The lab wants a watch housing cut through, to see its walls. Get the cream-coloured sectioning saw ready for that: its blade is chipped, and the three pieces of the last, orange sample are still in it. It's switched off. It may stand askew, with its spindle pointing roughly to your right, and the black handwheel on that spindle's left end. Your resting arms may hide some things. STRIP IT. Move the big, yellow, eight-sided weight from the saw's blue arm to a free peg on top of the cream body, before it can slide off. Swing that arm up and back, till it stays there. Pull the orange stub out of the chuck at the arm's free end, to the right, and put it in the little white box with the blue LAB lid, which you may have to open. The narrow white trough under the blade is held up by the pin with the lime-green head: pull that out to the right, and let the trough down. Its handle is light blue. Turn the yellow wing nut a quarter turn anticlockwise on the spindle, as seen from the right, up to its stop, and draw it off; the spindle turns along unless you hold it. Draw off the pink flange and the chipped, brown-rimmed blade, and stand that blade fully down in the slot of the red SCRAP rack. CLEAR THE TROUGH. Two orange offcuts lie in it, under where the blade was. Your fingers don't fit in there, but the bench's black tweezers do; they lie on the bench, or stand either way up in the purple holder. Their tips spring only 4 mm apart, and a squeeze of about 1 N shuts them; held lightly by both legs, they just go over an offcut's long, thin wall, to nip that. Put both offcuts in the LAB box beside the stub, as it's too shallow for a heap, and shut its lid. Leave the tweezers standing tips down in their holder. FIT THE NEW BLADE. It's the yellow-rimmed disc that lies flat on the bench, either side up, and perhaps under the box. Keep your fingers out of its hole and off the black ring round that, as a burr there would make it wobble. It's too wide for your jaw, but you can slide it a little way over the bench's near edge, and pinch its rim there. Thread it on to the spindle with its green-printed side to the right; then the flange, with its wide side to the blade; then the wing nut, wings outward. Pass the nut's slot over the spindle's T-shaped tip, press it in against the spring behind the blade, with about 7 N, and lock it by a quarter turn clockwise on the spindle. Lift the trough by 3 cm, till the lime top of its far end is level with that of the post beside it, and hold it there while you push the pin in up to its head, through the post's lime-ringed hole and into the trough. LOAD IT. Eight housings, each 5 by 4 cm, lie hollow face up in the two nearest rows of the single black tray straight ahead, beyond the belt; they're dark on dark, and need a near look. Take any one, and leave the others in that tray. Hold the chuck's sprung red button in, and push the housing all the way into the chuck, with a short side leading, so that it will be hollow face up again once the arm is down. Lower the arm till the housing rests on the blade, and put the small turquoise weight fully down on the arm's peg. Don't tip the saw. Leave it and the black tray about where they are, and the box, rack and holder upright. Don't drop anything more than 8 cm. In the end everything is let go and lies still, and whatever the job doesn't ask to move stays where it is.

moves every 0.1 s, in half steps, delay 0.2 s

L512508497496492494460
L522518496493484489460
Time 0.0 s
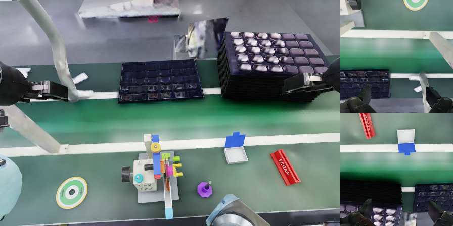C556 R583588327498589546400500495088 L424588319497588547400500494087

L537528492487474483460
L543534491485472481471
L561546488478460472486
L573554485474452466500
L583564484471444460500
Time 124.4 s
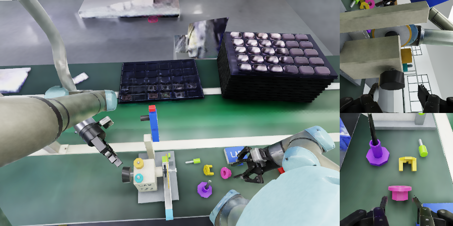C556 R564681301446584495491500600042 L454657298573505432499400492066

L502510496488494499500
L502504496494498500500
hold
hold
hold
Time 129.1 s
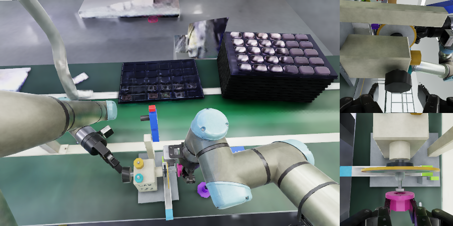C556 R510661296486599499491500600031 L455660296577497436499400504066

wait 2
R492500497
R484500497
R478500498
R478500500
R476500500
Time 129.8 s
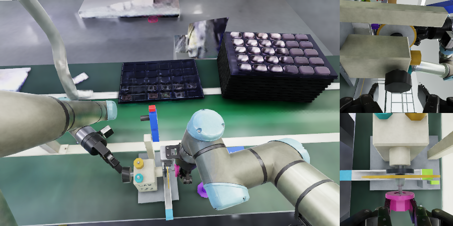C556 R507661295486599499492500600031 L455660296577497436499400504066

R476500498
R476500498
R478500498
R486500501
R494500502
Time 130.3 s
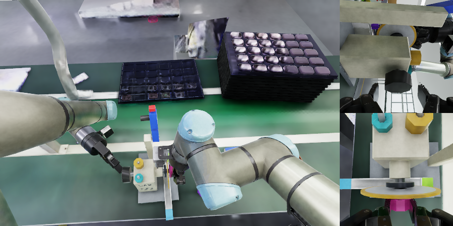C556 R502661295486599499492500600031 L455660296577497436499400504066

hold
hold
R500500500500500500514
R500500500500500500512
R502488500500500500512
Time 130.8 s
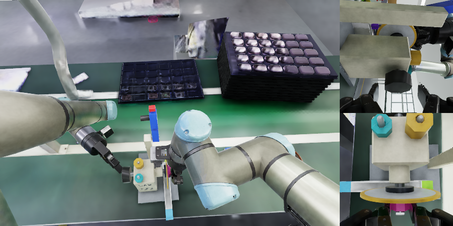C556 R502661295486599499492500600031 L455660296577497436499400504066

R504476500500500500506
R512462503
R518456505500500504500
R537476513499500510500
R551498518499500516500
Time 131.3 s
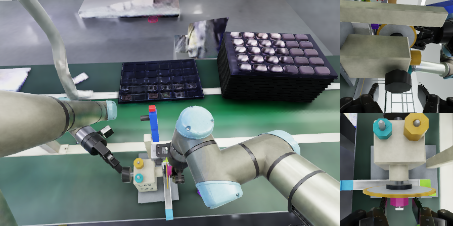C556 R503656296485599499492500600043 L455660296577497436499400504066

R578528529498498522500
R596534537498498528500
R614550538496498534500
R616558534496500536500
R609578519496500536512
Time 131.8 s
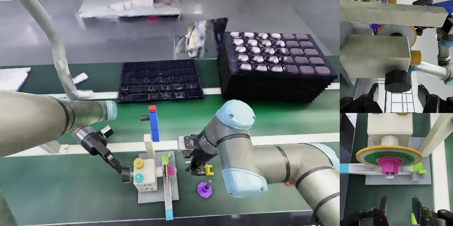C556 R523661303465594497491500600043 L455660296577497436499400504066

R602590509498500536512
R582590496496498530510
R567578493496500526500
R543554493497500516500
R528536496499500512500
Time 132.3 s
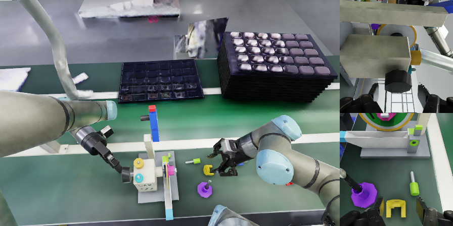C556 R543679305444583494491501600055 L455660296577497436499400504066

R512516499
R504508498
hold
hold
hold
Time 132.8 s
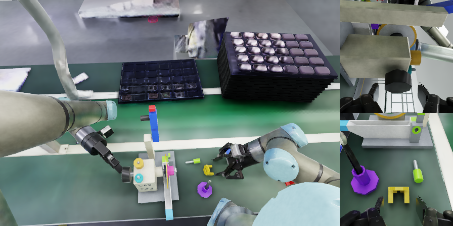C556 R546682304441581494490500600055 L455660296577497436499400504066

hold
R494506498
R488514497
R478528497
R472536498
R476532498
R482524499
R492512499
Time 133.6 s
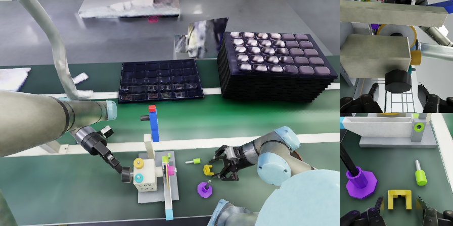C556 R542688304441581494490500600055 L455660296577497436499400504066

R494506498
R500500500500500500460
R500500500500500500460
R500500500500500500460
R500500500500500500460
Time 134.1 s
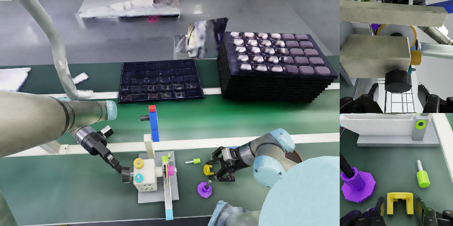C556 R541689304441581494490500600040 L455660296577497436499400504066

R500500500500500500460
R500500500500500500460
R500486500 L509500493504500500500
R500472500 L517500485506500500500
R487450509501500492490 L532498472510498503500
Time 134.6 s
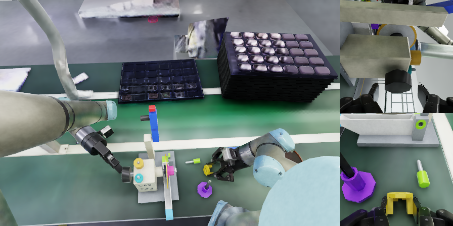C556 R540689304441581494490501600040 L456660296577497436499400504066

R477440518501500484490 L540498467512498503500
R450432521500500472490 L538498469512500501500
R435432516500500466490 L532498476510500501500
R415432488501500462490 L515498487504500500488
R412432464500500464490 L507498492502500500488
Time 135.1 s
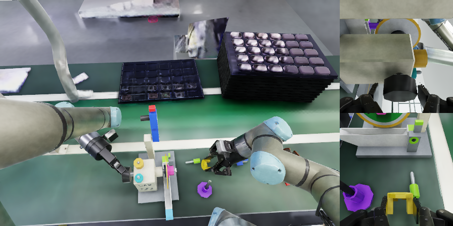C556 R533676307453588494491502600040 L463660290577502436500400496066

R413436446500500468490 L500498500500500500489
R417440446500498470490
R439456460500498478490
R458470473501500484490
R483488489501500492490
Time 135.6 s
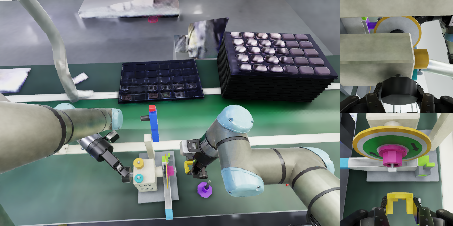C556 R514662297477597494490504599040 L464660289577503436500400495054

R492496495
hold
hold
hold
hold
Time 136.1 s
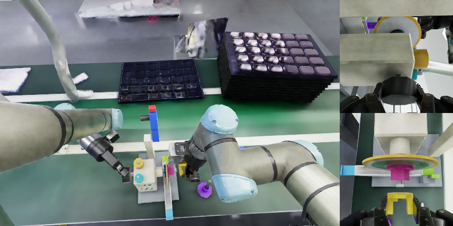C556 R512661296480598494490504599040 L464660289577503436500400495054

R498500500504500502490
R494500500508500503490
R488500499514500505490
R484500499514500503490
R486500497510500503490
R488500497
R494500498
R496500500
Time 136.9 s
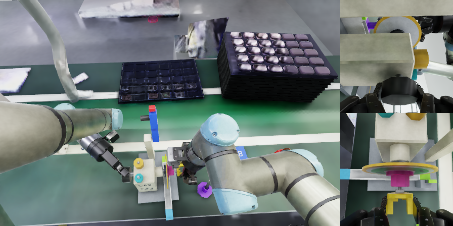C556 R510661296478597502490495599040 L464660289577503436500400495054

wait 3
R494500500
R488500499
R484500499
R484500499
R490500499
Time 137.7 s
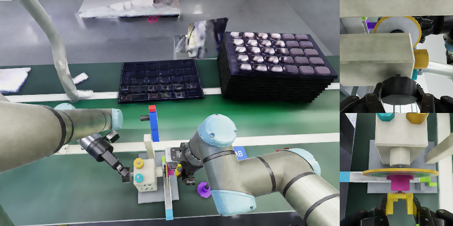C556 R508661296478597502490495599040 L464660289577503436500400495054

R494500498
hold
hold
L500500500508500501500
L500500500514500501500
L500502500530500502500
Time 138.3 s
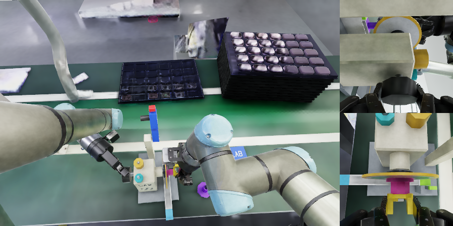C556 R507661296478597502490495599040 L464660289577504436500400495054

L500502500540500503500
L500502500546500503500
L500502500542500505500
L500502500542500505500
L500502500544500505500
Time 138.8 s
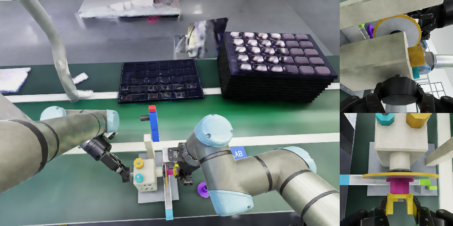C556 R507661296478597502490495599040 L464660290577523440502406467054

L500502502550500503500
L500502502554500506500
L500502502558500506500
L500502504558500506500
L500502504558500504500
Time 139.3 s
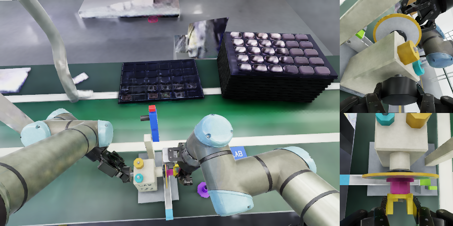C556 R507661296478597502490495599040 L464661290575547454506426434054

L498502504558500504500
L498500504558500506500
L498500504558500506500
L500500504558500506500
L500500504558500504500
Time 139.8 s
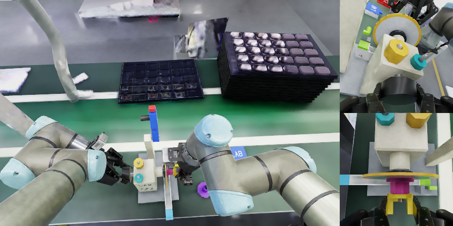C556 R507661296478597502490495599040 L464662291573566482508466406054

L500500504550500503500
L500500502542500503500
L500500502534498504500
L500498502530498504500
L500498502524500502500
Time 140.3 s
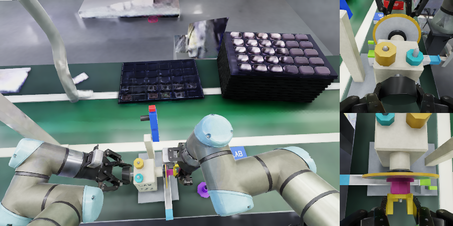C556 R507661296478597502490495599040 L464662292571570505509499400054

L500500502520500501500
L500500500512500501500
L500500500506500500500
hold
hold
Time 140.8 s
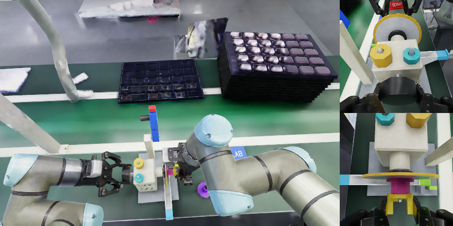C556 R507661296478597502490495599040 L464662292570570515509512401054

hold
hold
R498500500500500500514 L500500500500500500512
R498500500500500500514 L500500500500500500512
R500488498500500500514 L490492497500500500512
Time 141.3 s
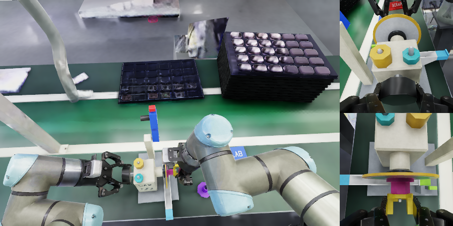C556 R507661296478597502490495599040 L464662292570570515509513401055

R504478498500500500508 L482482497
R514462501 L462460491502500502500
R524456506 L453446487502502502500
R539474517498500500500 L456438473505514512500
R550500525496500500500 L473444462507526520500
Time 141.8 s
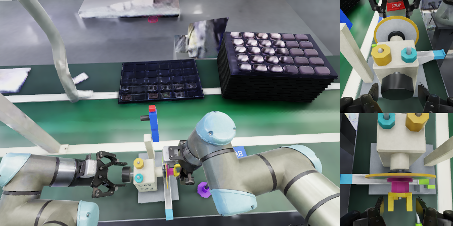C556 R508656296478597502490496599054 L458656290570570515508512401066

R562538538494500500474 L495460454510534527472
R563560542494500500474 L509476455510536523472
R563588550496500500476 L531494450510544523473
R560600554496500498491 L542502445512552523488
R553596550 L563516436512562523500
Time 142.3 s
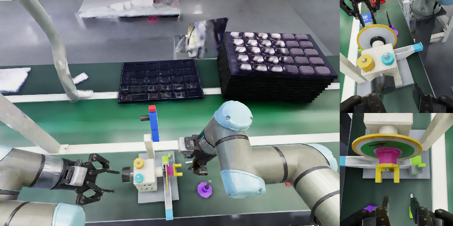C556 R522665305478598499490499600028 L458648279558582501477518404038

R547584543 L571528433512568523500
R532558528 L586540442512574525500
R523542520 L591546454514574527500
R510518507 L598550469518572527500
R504508502 L602554475520570529500
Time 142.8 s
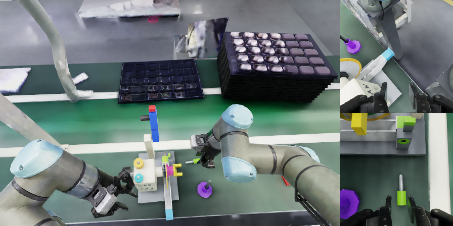C556 R530680313479598498490500600028 L474654267539591485432518429038

L598560481526566532500
L593564484530564532500
L575562489530556528500
L559558494526548524500
L534542496519532517500
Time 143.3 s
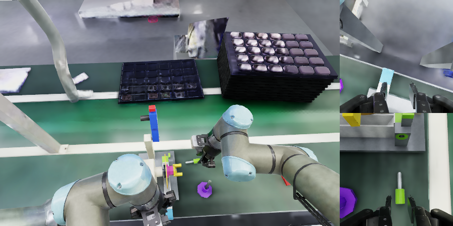C556 R531681314479598498490500600028 L495668263509599491403507475038

L522528498513520511500
L508512499506508504500
L506504500
hold
hold
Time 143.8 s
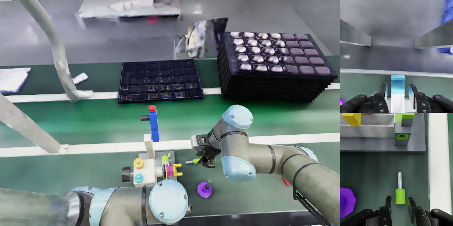C556 R531681313479598498490500600028 L499674262500600500400500491038

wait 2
R498508500
R496518502
R492534501500498500500
R490544501
R490542499
R494532500
R496516498
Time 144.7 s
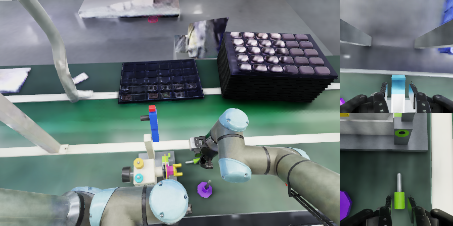C556 R529687314479598498489500599028 L499674262500600500400500491038

R498508498
R500502498498500500472
R500502500498500500472
R500502500500500500474
R500500500500500500483
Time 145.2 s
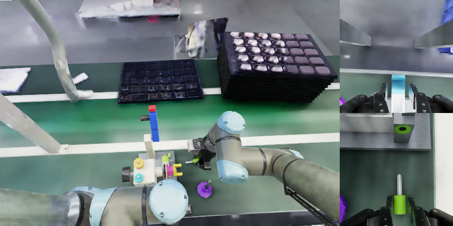C556 R529689314479598497489501599018 L499674263500600500400500491038

R500500498500500500483
R500500498498500500483
hold
hold
hold
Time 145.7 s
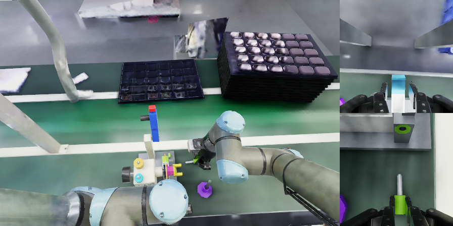C556 R529689314479598497489501599018 L500674263500600500400500491038

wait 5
R500488500 L498508500500500500494
R500474500 L498516500500500500494
R486458499492500505490 L498530500500500500494
R474452498481502507490 L498538500
R452458499467504512490 L498536500
R442466496459506513490 L498528500
R448480496463506514490 L498514500500500502468
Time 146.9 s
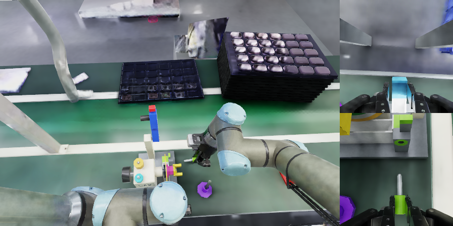C556 R525681313476596487490510599018 L500679263501600500400501491032

R462486497473504510490 L496504500500500502468
R482494499488502505490 L498492500500500500469
R492496499 L494478500500500500474
L494474500500500500474
L494464500500500500474
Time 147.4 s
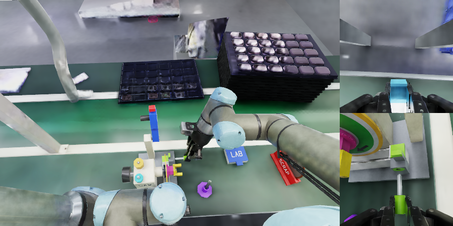C556 R517678313468590470492529595018 L499680263500600500400500491026

L496472500
L496474500
L496486500
L496494500
L496502500
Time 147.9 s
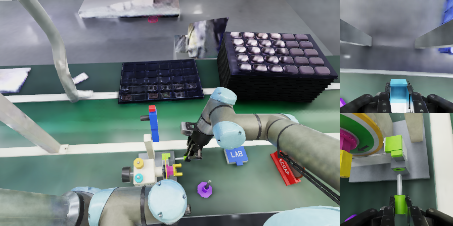C556 R517678313468590470492529595018 L499673262501600500400501491026

L496502500
L496502500
L496502500
L496502500
L496502500
R496502500 L496506500
R490500497 L498510500
R484500497 L498510500
R482500497 L498506500
R484502499
R488502501
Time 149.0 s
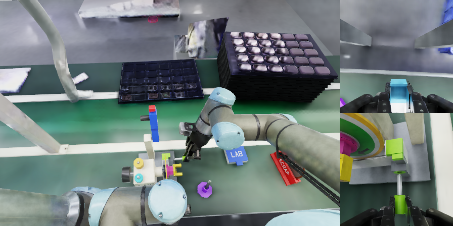C556 R515678312468590470492529595018 L499674262500600500400500491026

R492502501
hold
hold
hold
hold
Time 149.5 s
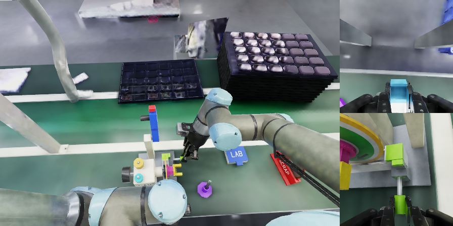C556 R513678312468590470492529595018 L499674262500600500400500491026

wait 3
R494500500
R486500499
R480500499
R478500498
R486500499
R494500500
hold
hold
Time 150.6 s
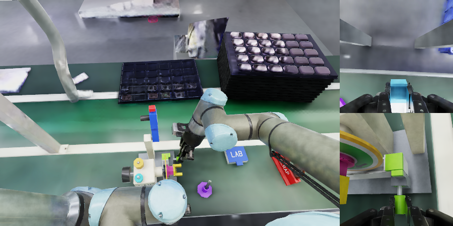C556 R509678312468590470492529595018 L499674262500600500400500491026

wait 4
R500500500502500500514
R500500500502500500508
R514500501500500500508
R526502500
R536502502
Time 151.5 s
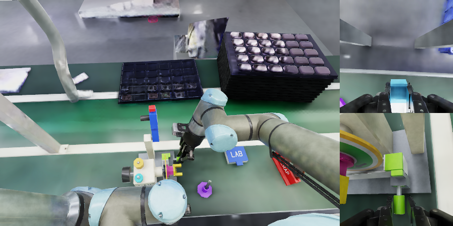C556 R511679312468590471492528596026 L499674262500600500400500491026

R536502502
R524500502500500500480
R510500499500500500480
R500500498500500500482
hold
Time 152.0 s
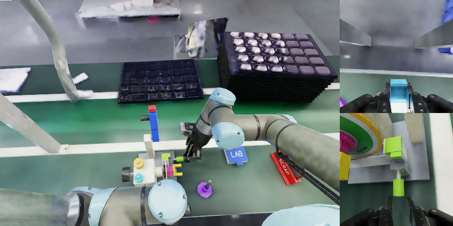C556 R516679313468590470492529595009 L499674262500600500400500491026

R494500498
R488500497
R480500499
R480500499
R482500499
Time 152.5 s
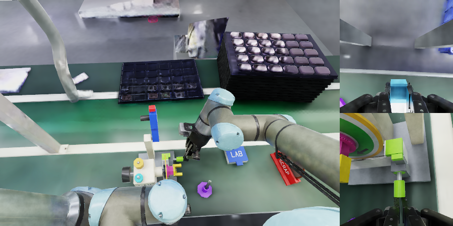C556 R515679312468590470492529596006 L499674262500600500400500491026

R486500499
R492500501
hold
hold
hold
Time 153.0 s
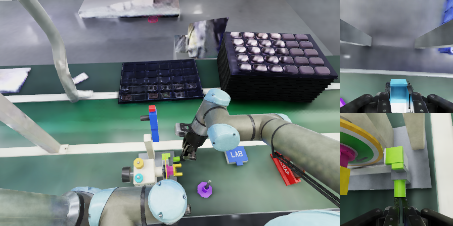C556 R512679312468590470492529595006 L499674262500600500400500491026

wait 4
R510500501 L498502500500500500514
R522498502 L498502500500500500512
R534480508 L498490500500500500512
R535464510 L498476500500500500506
R532452526502498498495 L500440504
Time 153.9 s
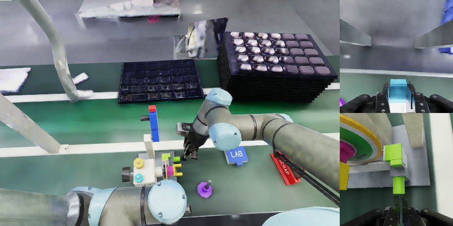C556 R515678313468590470492529595006 L499674262500600500400500491038

R528454536504498496514 L502414506498498496500
R514472561506498494540 L502384524497490486500
R505490577507500492540 L501374540494482478500
R495506608509500489540 L502372556494478474500
R493510626513498487528 L504378558494478474500
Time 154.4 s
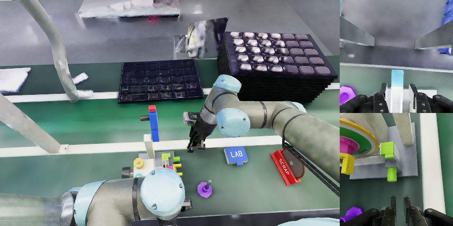C556 R519671325472592474492525596032 L499652268509600498402509484038

R492512644515498485517 L506394561496480472464
R492512646515498485505 L506404563498480472464
R492512648513498485500 L505404579500478468465
R492512646513498485500 L504396592502474464481
R492512648513498485500 L498394610507472460500
